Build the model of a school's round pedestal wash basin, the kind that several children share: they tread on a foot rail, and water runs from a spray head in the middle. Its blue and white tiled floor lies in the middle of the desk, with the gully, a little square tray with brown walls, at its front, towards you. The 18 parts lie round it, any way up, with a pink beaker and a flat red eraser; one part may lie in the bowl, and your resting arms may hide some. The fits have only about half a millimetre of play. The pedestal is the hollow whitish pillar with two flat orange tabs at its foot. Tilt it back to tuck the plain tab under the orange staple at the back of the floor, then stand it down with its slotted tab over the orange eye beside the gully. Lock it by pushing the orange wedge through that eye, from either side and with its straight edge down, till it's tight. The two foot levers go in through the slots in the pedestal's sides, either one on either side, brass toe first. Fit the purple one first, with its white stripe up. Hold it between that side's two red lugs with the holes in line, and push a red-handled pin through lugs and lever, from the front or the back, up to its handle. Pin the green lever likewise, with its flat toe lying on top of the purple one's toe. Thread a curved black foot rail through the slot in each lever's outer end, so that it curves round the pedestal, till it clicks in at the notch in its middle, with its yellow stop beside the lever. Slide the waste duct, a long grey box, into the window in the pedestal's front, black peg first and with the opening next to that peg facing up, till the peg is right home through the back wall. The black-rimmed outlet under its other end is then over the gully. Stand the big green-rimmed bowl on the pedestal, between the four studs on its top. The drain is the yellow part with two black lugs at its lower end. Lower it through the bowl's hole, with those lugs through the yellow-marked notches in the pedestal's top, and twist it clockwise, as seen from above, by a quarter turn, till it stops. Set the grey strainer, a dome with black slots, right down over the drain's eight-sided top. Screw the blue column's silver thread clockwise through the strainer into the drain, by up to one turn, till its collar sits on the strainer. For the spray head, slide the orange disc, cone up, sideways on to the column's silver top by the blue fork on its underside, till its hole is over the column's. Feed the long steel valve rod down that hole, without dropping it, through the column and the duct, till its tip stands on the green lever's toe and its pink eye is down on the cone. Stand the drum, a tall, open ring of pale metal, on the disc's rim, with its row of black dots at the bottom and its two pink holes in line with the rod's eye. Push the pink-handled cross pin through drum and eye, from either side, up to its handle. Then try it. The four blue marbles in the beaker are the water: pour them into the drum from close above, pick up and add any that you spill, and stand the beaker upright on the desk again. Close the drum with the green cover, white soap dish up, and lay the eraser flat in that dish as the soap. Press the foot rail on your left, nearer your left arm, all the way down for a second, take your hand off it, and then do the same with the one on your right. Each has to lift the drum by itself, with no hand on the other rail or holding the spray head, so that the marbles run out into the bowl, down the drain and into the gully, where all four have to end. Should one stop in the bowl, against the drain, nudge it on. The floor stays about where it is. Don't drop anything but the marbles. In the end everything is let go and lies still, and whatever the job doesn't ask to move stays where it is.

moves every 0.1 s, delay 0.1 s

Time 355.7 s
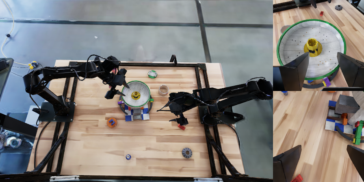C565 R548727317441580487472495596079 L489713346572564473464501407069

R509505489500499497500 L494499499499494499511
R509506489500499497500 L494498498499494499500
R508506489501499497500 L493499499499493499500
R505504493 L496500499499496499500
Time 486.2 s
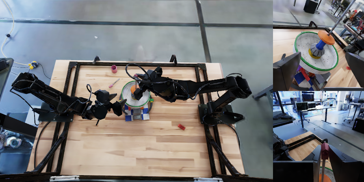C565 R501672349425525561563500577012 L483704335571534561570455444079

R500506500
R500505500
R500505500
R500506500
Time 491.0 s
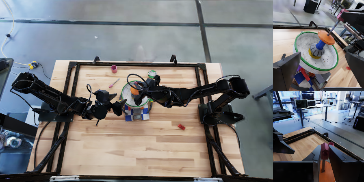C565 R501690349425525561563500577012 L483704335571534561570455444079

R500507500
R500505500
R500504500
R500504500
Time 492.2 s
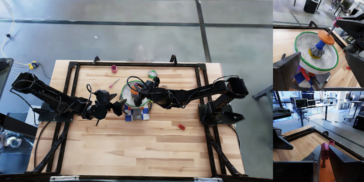C565 R501695349425525561563500577012 L483704335571534561570455444079

R500504500
R500505500
R500506500
R500505500
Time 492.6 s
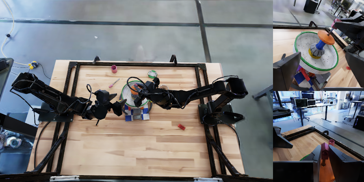C565 R501697349425525561563500577012 L483704335571534561570455444079

R500504500
R500504500500500501490
R500506500
R500506500
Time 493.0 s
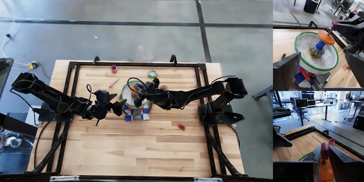C565 R501698349425524561563501577012 L483704335571534561570455444079

R500505500
R500504500
R500503500
R500504500
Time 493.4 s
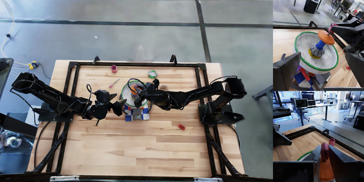C565 R501699349425524561563501577012 L483704335571534561570455444079

R500506500
R499506499
R500504499
R500504500
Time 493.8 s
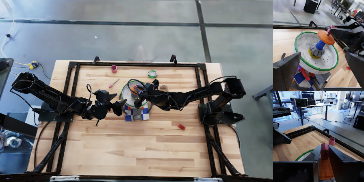C565 R501701349425524561563501577012 L483704335571534561570455444079

R500505500
R500505500
R500506500
R500504500
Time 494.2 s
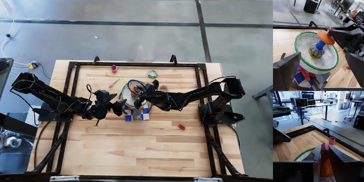C565 R501703349425524561563501577012 L483704335571534561570455444079

hold
hold
hold
hold
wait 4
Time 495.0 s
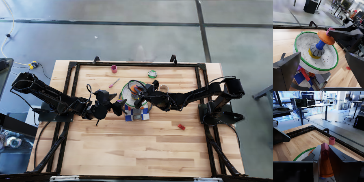C565 R501703349425524561564501577012 L483704335571534561570455444079

hold
R500501500500500499514
R500500500500500500509
R500500500500500500507
R500498499
R500498500
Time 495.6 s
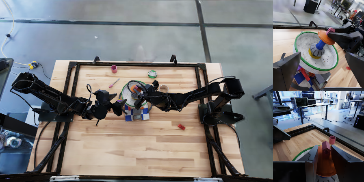C565 R501704349425525561563501578021 L483704335571534561570455444079

R500498501
hold
hold
R504499498
R507497495
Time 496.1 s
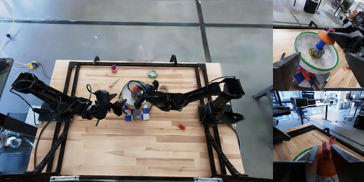C565 R501703349425524561563501577021 L483704335571534561570455444079

R510498493
R511498492
R512498492
R509499494
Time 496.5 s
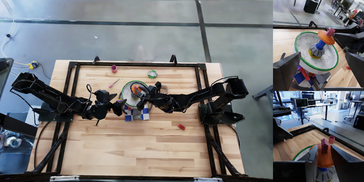C565 R505702346425524561563501577021 L483704335571534561570455444079

R510502497499501499500
R513504498497502498500
R515505499497502498500
R510504499
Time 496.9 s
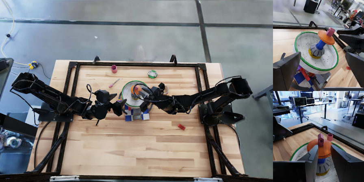C565 R510703344426527562565502576021 L483704335571534561570455444079

R509505501498501498500
R511507502497502498500
R514508502497502498500
R514508502497502498500
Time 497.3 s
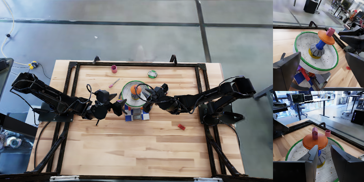C565 R514705345428531563567503574021 L483704335571534561570455444079

R510506501497501498500
R510506502497502498500
R512507502497502498500
R513508502497502498500
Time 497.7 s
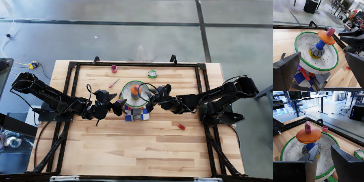C565 R519707345431535563569504572021 L483704335571534561570455444079

R513508503497502498500
R513508502497502498500
R512506502498502498500
R512507502497503498500
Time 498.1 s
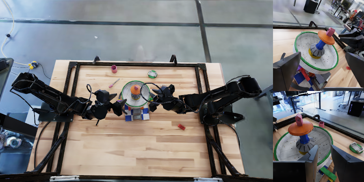C565 R524710346434539564571506570021 L483704335571534561570455444079

R512508502497503498500
R513509503497503498500
R513508503497503498500
R513509502497503497500
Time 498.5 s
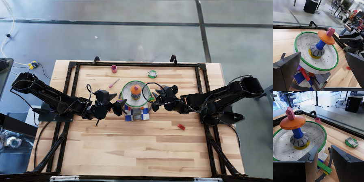C565 R529712347437543565574507567021 L483704335571534561570455444079

R512509502497503497500
R512508503497503498540
R513509503496504498540
R512509503496504498540
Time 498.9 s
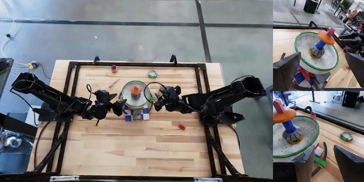C565 R534715348442548566577507563051 L483704335571534561570455444079

R512510503496504497527
R512510504496505497515
R511509503497504497506
R510509504497505498500
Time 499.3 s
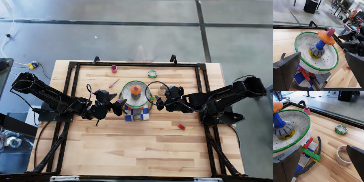C565 R539719349448553566582508557078 L483704335571534561570455444079

R509511504497505497500
R509512504496506497500
R509512505496506497500
R508511504496505498500
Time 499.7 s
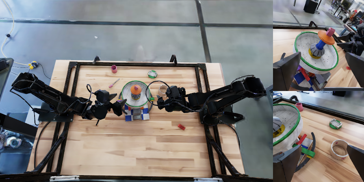C565 R543723350455558568586508551078 L483704335571534561570455444079

R508512504496506497500
R507513505497507497500
R506513505497507497500
R506512505497506497500
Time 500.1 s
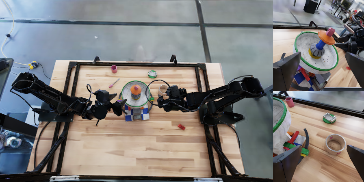C565 R546728352463563569590507542078 L483704335571534561570455444079

R503507503498504498500
R503507503498503499500
R503509504498504498500
R504510504498505498500
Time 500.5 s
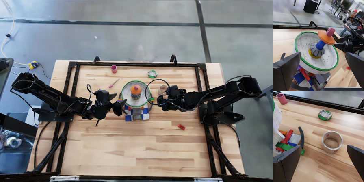C565 R547731354469566569593505537078 L483704335571534561570455444079

R503508504498504498500
R502506503499503499500
R502506503499503499500
R502506502499503499500
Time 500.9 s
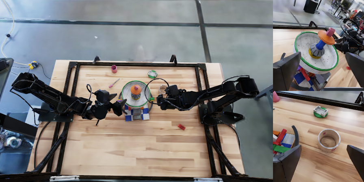C565 R548733355473567569595505532078 L483704335571534561570455444079

R502506502499503499500
R502506502499502498500
R501505502499502499500
R501503502
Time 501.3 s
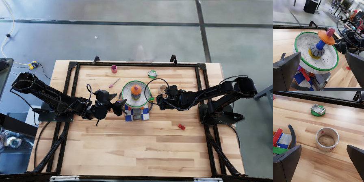C565 R549735356477569569596503529078 L483704335571534561570455444079

R501503502499502499500
R502505501
R502505502499502499500
R502505502499502499500
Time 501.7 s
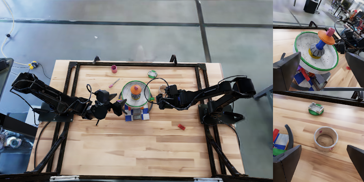C565 R550737356479570569596503527078 L483704335571534561570455444079

R501504502
R502504501500502499500
R502505501500503499500
R502505502
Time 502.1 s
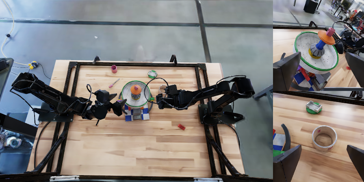C565 R551738357482570569597502523078 L483704335571534561570455444079

R501504502499502499500
R501503501
hold
hold
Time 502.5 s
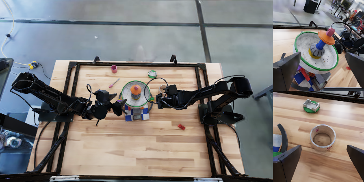C565 R551739357484571569598501522078 L483704335571534561570455444079

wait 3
R500502502500496501500
R501505503500493501500
R502508505501488500500
R503511506501485499500
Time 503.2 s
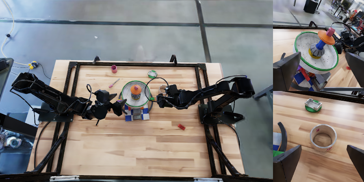C565 R551741358477571567595503530078 L483704335571534561570455444079

R503509505500489499500
R500508505500492500500
R499509507500493501500
R499508506501493500500
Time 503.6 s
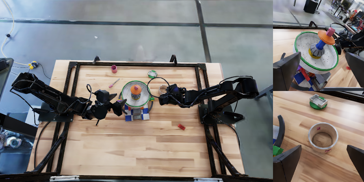C565 R552745361468571563590502543078 L483704335571534561570455444079

R498507505501497500500
R496506505
R497507506
R498504504
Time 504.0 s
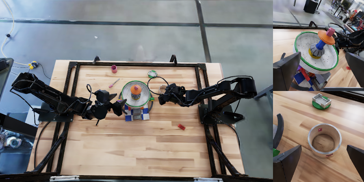C565 R551748363466570563589502546078 L483704335571534561570455444079

R499504504
R498505504
R498506504
R498504503
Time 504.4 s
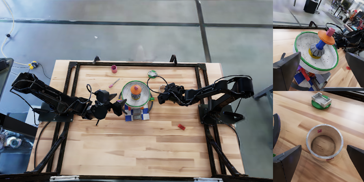C565 R550749365466570563589502546078 L483704335571534561570455444079

R499504503
R498504503
R498504503
R498503503
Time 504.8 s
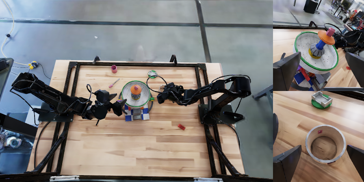C565 R549751366466570563589502546078 L483704335571534561570455444079

R499503503
R498503503
R498503503
R499502502
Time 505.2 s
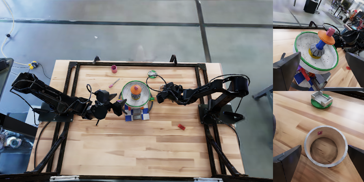C565 R549752367466570563589502546078 L483704335571534561570455444079

R499502502
R498503502
R498503502
R498503502
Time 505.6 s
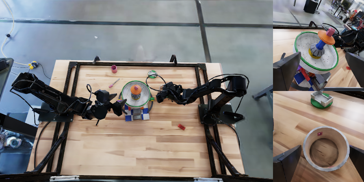C565 R548753368466570563589502546078 L483704335571534561570455444079

R499503503
R499502502
R499501501500499500460
R499500500500499500460
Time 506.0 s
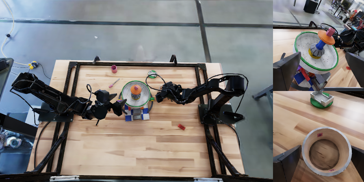C565 R548754369466570562589502546067 L483704335571534561570455444079

R500500499500500500460
R501500500500500500460
R500500500500500500460
R501501500500500499460
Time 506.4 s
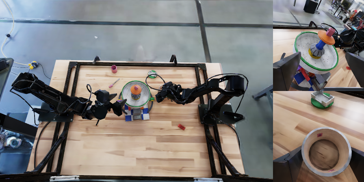C565 R548754369466570562589502546066 L483704335571534561570455444079

hold
hold
hold
hold
